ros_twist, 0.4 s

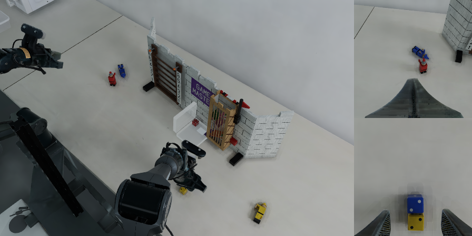R 243 -191 56, 25 3 -97, 14 -99 0, 54. L 185 352 289, 78 23 -58, 28 -96 0, 0. Camera -108 -512 1010, 43 43 -79, 70 -71 -1

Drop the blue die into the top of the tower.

right_twist: {linear: {x: 0.016, y: 0.004, z: -0.078}, angular: {x: 0.00, y: 0.00, z: 0.00}}
right_gripper: {position: 0.054}
left_twist: {linear: {x: 0.000, y: 0.000, z: 0.000}, angular: {x: 0.00, y: 0.00, z: 0.00}}
left_gripper: {position: 0.000}
